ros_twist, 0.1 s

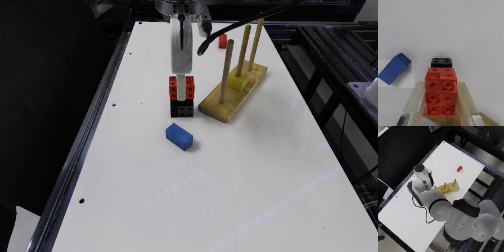R 570 29 81, 0 1 -100, 4 -100 -1, 38. Camera 562 454 402, -2 -68 -73, -100 1 2

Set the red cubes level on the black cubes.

twist: {linear: {x: 0.000, y: 0.000, z: 0.000}, angular: {x: 0.00, y: 0.00, z: 0.00}}
gripper: {position: 0.000}
